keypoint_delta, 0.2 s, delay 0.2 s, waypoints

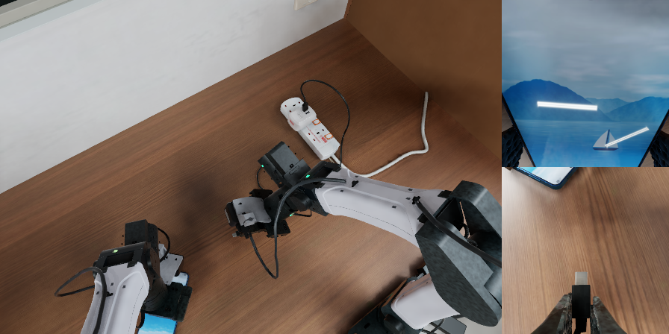R -8 689 185, -65 71 -26, -35 1 94, 11. L -184 749 32, -2 97 -22, 98 -2 -17, 77. Camera 764, 1 90 44, 100 -1 0

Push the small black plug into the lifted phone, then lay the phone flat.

R500500500496500510504499490 L501471501481500504515499500
